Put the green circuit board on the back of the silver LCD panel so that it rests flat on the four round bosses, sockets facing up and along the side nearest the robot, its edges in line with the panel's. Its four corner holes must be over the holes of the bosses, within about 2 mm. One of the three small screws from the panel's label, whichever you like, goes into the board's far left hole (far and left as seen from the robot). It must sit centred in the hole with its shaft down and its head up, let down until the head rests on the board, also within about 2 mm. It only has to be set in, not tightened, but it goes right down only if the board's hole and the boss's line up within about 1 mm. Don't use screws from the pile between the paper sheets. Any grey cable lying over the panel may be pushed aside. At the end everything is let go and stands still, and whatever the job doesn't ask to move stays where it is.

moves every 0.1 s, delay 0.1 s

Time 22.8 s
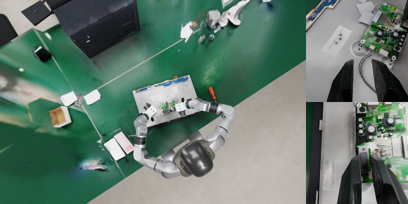C585 R538826267436575483474500597012e607775260 L508817270551570549569501428020e485780201

hold
hold
hold
hold
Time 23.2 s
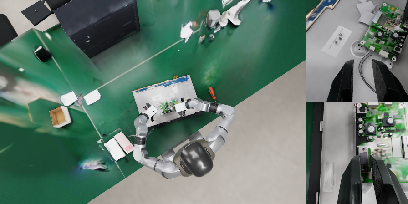C585 R538826267436575483474499596012e607775260 L508817270551570549569501428020e485780201

hold
R500503500
R500505500499499500490
R500507501
R501508501
R501508500
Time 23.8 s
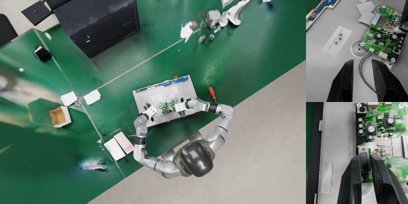C585 R537827267435574482473500596012e607776260 L508817270551570550569501428020e485780201

R501505500
R501503501
R501502500
R501502500
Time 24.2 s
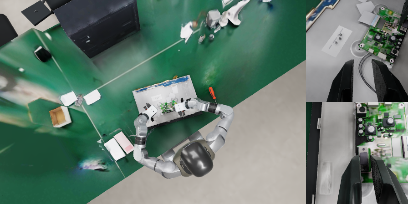C585 R537829267436574482473500596012e606777260 L508817270551570550569501428020e485780201

hold
hold
hold
hold
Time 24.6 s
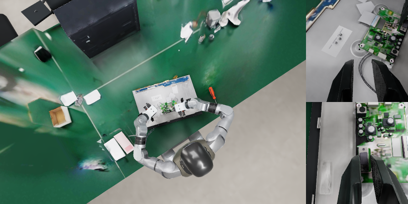C585 R537829267436574482473500596012e606777260 L508817270551570550569501428020e485780201

hold
hold
R500500500500499501514 L500500500500501500489
R500500500500499501506 L500500500500501500489
L500500500500501500494
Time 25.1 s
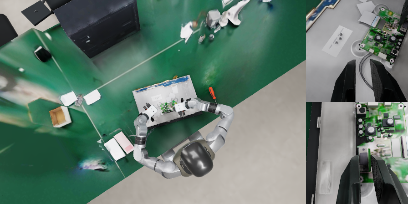C585 R537829267435574481472500596016e606777260 L508817270551570550569501428013e485780201

hold
hold
hold
hold
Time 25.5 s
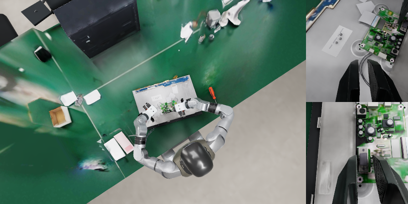C585 R537829267435574481472500596017e607776260 L508817270551570549569501427010e485780201

R500491500
R500482500
R488478508500504498500 L497499498
R476480515500509497500 L494497496
R472489517499514494500 L491496495
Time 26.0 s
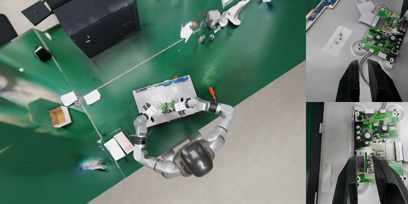C585 R535824268436575482473500596017e605775261 L507817270551570549569501427010e485780201

R478497517498518492500 L491495494
R482501517498520491500 L492495495
R483501517499521491500 L492495494
R483501516499521491500 L492495494
